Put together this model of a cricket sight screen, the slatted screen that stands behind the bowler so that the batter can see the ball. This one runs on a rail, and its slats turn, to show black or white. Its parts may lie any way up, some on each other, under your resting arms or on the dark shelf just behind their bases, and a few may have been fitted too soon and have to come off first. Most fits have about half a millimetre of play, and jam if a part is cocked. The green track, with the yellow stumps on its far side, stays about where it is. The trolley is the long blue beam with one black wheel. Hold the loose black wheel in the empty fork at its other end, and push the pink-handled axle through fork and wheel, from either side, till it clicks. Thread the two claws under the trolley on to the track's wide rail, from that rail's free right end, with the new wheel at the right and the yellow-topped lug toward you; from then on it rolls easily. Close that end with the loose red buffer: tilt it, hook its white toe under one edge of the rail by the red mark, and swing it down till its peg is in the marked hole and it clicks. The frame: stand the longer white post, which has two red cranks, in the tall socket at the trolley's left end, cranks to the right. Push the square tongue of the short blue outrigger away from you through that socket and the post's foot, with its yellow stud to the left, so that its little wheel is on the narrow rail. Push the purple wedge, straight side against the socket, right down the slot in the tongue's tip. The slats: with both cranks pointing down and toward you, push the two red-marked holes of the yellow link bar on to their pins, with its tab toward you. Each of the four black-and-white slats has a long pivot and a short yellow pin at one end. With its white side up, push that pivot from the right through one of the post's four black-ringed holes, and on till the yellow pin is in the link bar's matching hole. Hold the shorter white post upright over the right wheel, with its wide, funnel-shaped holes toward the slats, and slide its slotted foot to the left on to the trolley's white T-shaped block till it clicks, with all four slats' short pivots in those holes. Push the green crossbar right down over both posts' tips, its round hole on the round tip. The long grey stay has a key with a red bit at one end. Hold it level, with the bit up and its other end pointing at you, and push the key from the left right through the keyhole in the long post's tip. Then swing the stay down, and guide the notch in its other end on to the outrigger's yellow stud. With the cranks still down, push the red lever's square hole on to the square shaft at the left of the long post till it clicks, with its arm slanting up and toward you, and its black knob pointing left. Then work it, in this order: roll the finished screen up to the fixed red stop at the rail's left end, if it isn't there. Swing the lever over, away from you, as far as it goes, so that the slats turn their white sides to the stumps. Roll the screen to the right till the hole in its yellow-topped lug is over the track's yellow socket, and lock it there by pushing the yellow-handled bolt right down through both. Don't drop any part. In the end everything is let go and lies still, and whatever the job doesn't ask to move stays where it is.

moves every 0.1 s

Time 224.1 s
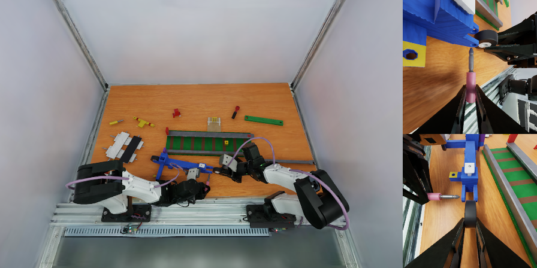C559 R524728338425564515520500598016 L509728318567565535573433485014

R496499499 L504499507
R495499499 L504499506
R495499499 L505499504
R496499500 L505499503
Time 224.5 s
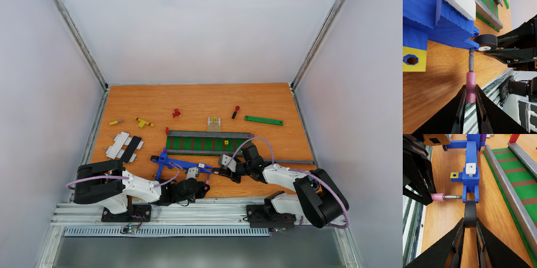C559 R523728338424564514519501598016 L509728319567565536573434485014

R498499501 L506499502
L506498502
L506496502
L506495502
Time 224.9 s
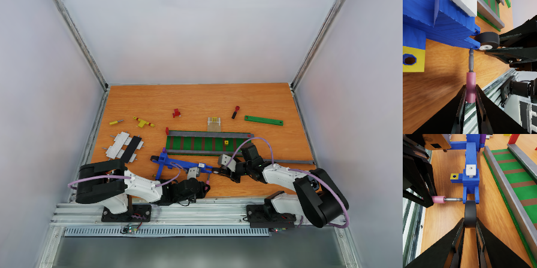C559 R522728338424564514519501598016 L509729320566566536574434485014

L504496502
L502497501
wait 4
L500499501
R497500501 L500499501
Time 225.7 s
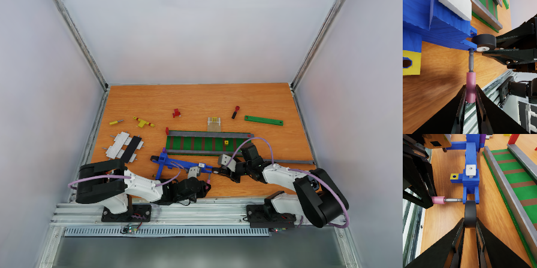C559 R522728338424564514519501598016 L510728320567565536573434485014

R494499503500501501490 L500498502
R492499504 L500499502
R491499504
R491498505
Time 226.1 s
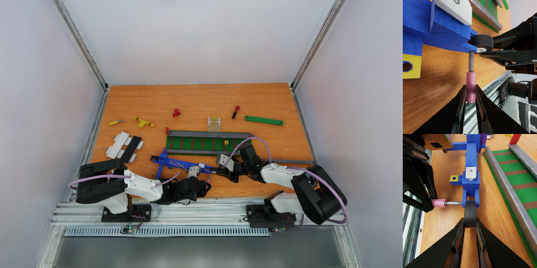C559 R520728338424564514519502598016 L510728321567565536573434485014

R491498505
R492498505
R492499504
R493499504
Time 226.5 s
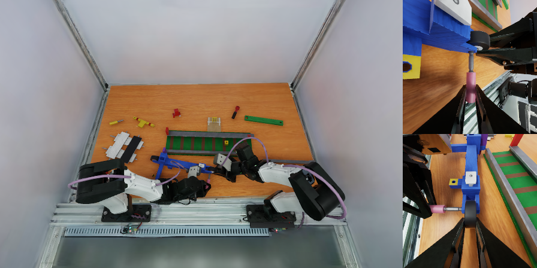C559 R517728339424564514519502598016 L510728321567565536573434485014

R493499504
R494499504500500501490
R495499503
R497499502
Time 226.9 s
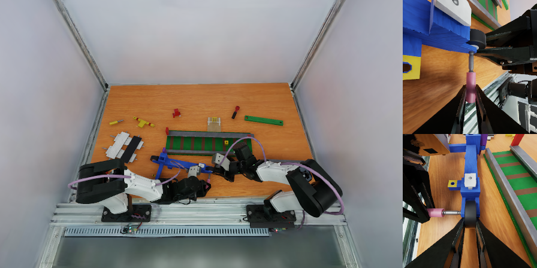C559 R516728339424564514519502598016 L510728321567565536573434485014

R498498501
R498497501
R498497501
R498497501
R498497501
R498497501
R498497501
R498498501
R498498501
R498498501
R498498501
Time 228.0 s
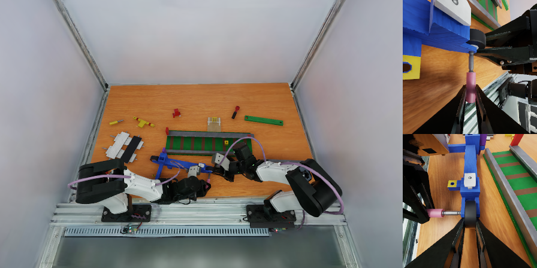C559 R516728339424564514520502598016 L510728321567565536573434485014

R499498501
R499498500
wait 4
R500499500500500499490
hold
R500500500500500498490
R500499500
R500499500500500497490 L500500499
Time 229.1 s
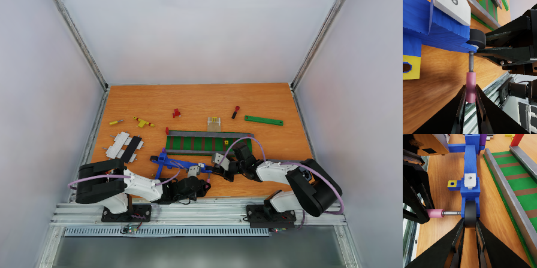C559 R516728339425564514520502598016 L510728321566565537573434485014

hold
L500499500
R500498500500500498490
L500499503
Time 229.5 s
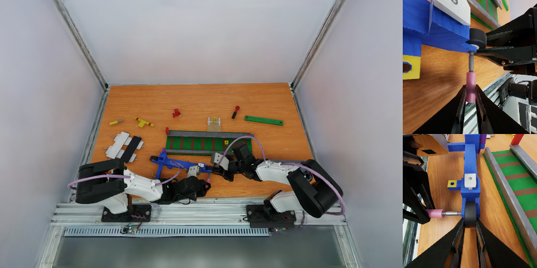C559 R515728339426565514520501598016 L510728321566565537574434485014

R499498500501499498490 L501499503
L501499504
L502499505
L502499506
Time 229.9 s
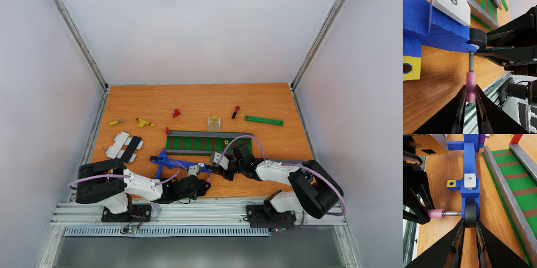C559 R516728340427567515520500598016 L510728322566565537573434485014

R499500498 L502499506
R499500497 L502499507
R499500497 L502499508
R499500496 L503499509
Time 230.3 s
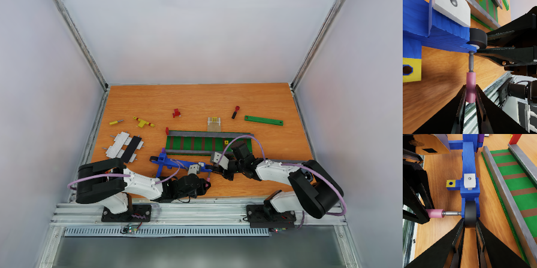C559 R516728341428567516521499598016 L510728322567566535573434485014

R498499496 L503499510
R498499496 L503498509
R498499496498499502490 L503498509
R498499496498499502490 L503498509
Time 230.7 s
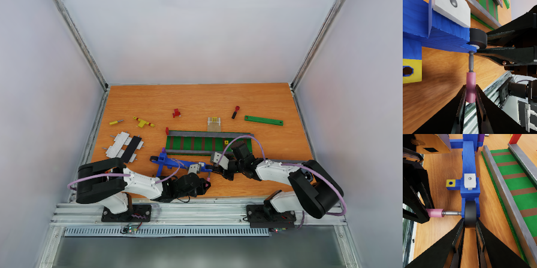C559 R516728341428568516521498598016 L510728323567566534573434484014

R498499496498499502490 L503498509
R498499496498499502490 L503498509
R498499496498499502490 L503498509
R498499496498499502490 L503498509
R498499496498499502490 L503498509
R498499496498499502490 L503498509
R498499496498499502490 L503498509
R498499496498499502490 L503498509
R498499496498499502490 L503498509
R498499496498499502490 L503498509
R498499495498499502490 L503498509
R497499495498499502490 L503498510
R497499494498499502490 L503498510
R497499494498499502490 L503498511
R497499493498499502490 L503498511
R496499493498499502490 L503498511
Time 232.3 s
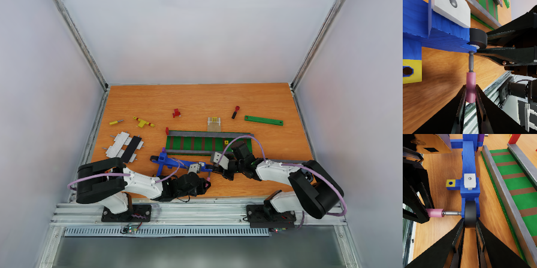C559 R516728341428568517521498598016 L510728323567566534573434484014

R496499492497498502490 L502498512
R495499491497498502490 L502498512501497500490
R495499491497498502490 L502498512501497499490
R495499491497498503490 L502498512501497499490
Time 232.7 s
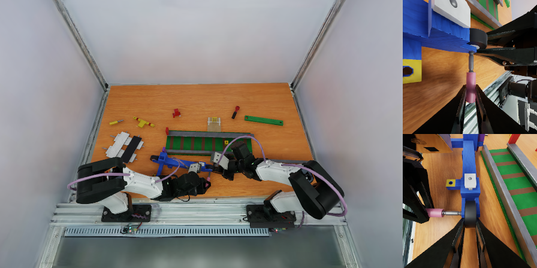C559 R516728341429568517521497598016 L510728323567566533573434484014

R495499491497498503490 L502499512502497499490
R495499491497498503490 L502498512502497499490
R495499491497498503490 L502499512502496499490
R495499491497498503490 L502499512502496499490
R495499491497498503490 L502499512502496499490
R495499491497498503490 L502499512502496499490
R495499491497498503490 L502499512502496499490
R495499491497498503490 L502499512502496499490
R495499491497498503490 L502499512502496499490
R495499491497498503490 L502499512502496499490
R495499491497498503490 L502499512502496499490
R496499492496497503490 L502499509502496499490
R496499494496497504490 L502499507502496499490
R496499495496496504490 L502499505501496499490
R497499497495496505490 L501500503501496499490
R497499499495496505490 L501500502501496499490
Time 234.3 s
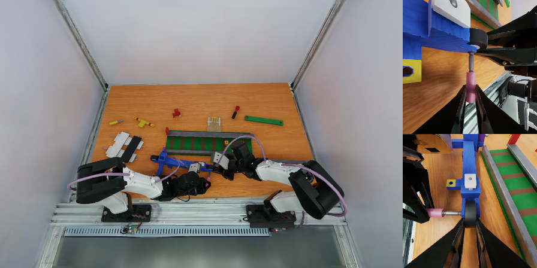C559 R516728341428567517521498598016 L510728323567566533573434484014

R498500501495497505490 L500500501501495500490
R498501501496498503490 L500500499501496500490
R499501500497498502490 L500501497501497500490
R499502501 L500501497
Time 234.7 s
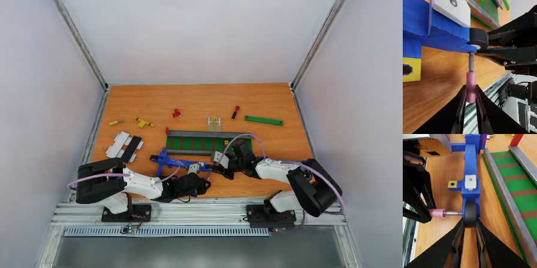C559 R516727341426566514519501598016 L510728323566566536574434485014

R500502501 L500501497
R500502501 L501501498
R500502501 L501501498
R501503501 L501501498
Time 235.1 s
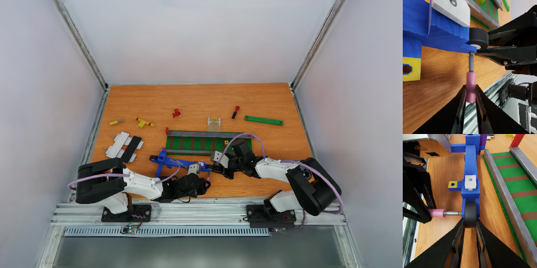C559 R515727341425565512518502598016 L510728323566566536574434486014

R501502501 L501501497
R501502501 L501501497
R501502501 L501500498
R501502501
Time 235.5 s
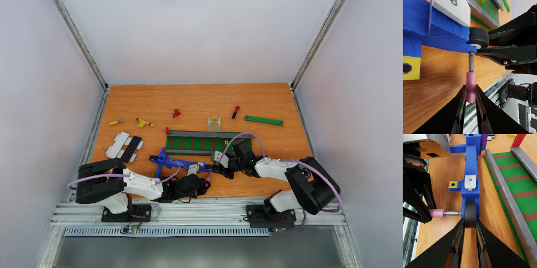C559 R515727341425565511517503599016 L509728323565566537574434486014

R502502501
R502502501
R502502501
R502502501
R501502500
R501502500502501498490
R500502499
R500502498502501498490
R500502498
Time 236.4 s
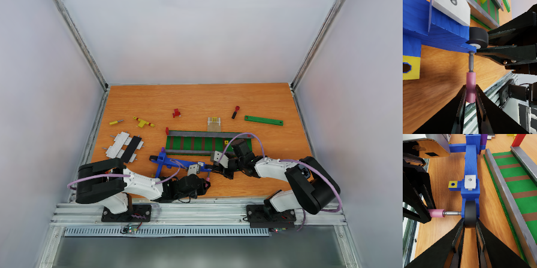C559 R515727341425565511517502599016 L509728323565566537574434486014

R500501498 L500500499
R501501498
R501501498 L499499499
R501501498
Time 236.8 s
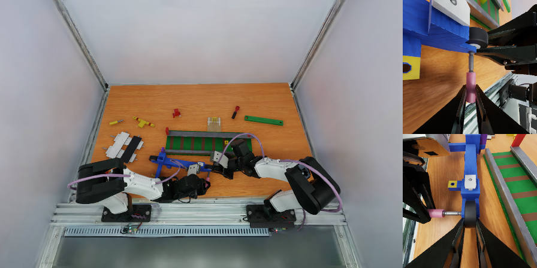C559 R515728341426566512517501599016 L509728323565566537574434486014

R501501498 L499499498
R501501498 L499499500
R501501498 L499499502
R501501498 L499499504
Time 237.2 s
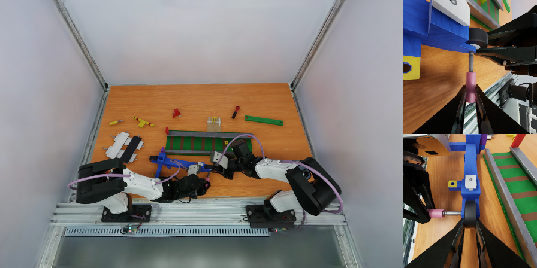C559 R515728341426566513517500598016 L509728323565566537574434486014

L499499504
L499499505
L499498506
L500498506
L500498507
L500498508
L500498509
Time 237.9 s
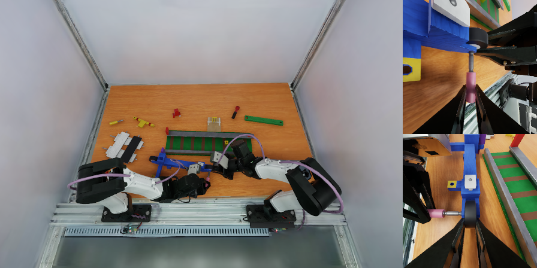C559 R515728341426566514518500598016 L509728323565566536574435486014

L500498508
L500498508
R500501498 L500498507
R500501498 L500498507
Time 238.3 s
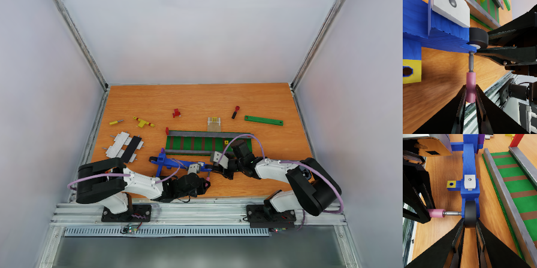C559 R515728341426566514518499598016 L509728323566566536574434485014

R500501497 L500498507
R499501497 L500498507
R499501497 L500498506
R499501497 L500498506
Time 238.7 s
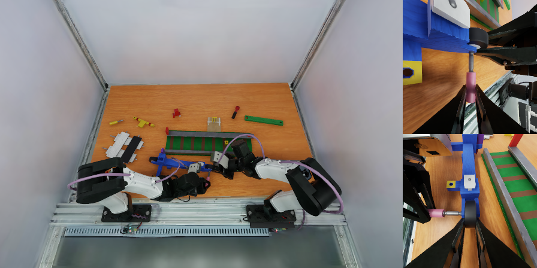C559 R515728342426566515519499598016 L510728323566566535574434485014

R499501497 L500498506
R499501497 L500498506
R499500497 L500498506
R499500497 L500498506
R499501497 L500498506
R499501497 L500498506
R499501497 L500498506
R499500496 L500498507
R498500495 L501497508
R498500494 L501497510
R498500493 L501497511
R497500492 L501497512
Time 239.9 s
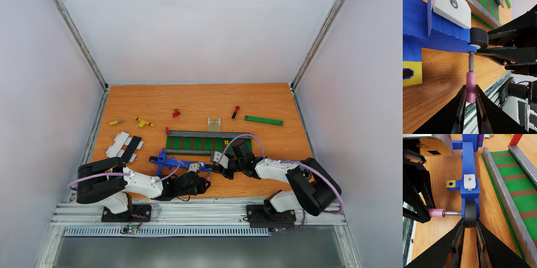C559 R516728341427567515519499598016 L510728323567567533574434485014

R496500491 L501496513502498500490
R496499489 L503495514502497499490
R495499488 L504492516503497498490
R496498490 L504493514502496496490
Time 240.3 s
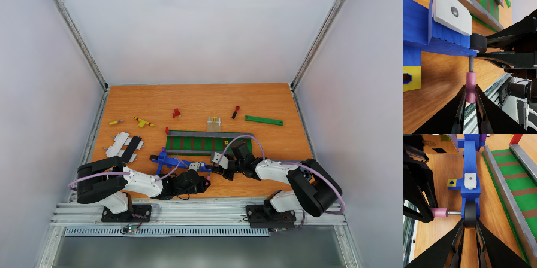C559 R516728341427567515520500598016 L510728324567567532573434485014

R496498491 L504493513502496495490
R496498491500497502490 L504493513502496493490
R496498492500497502490 L504493513502496492490
R495498491500496502490 L504492513502496491490
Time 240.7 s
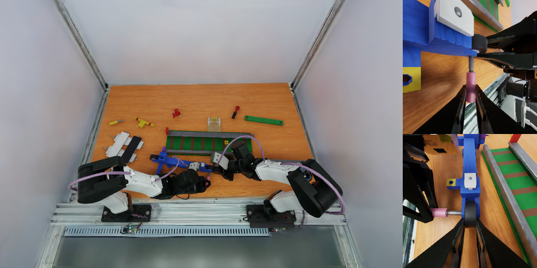C559 R516728341428568516521499598016 L510728324569565531571432485014

R495497491500496502490 L504492513502495491490
R495497491500496502490 L503492513502495490490
R495497491500496502490 L503492513502495490490
R495497491500496502490 L503491513501495490490
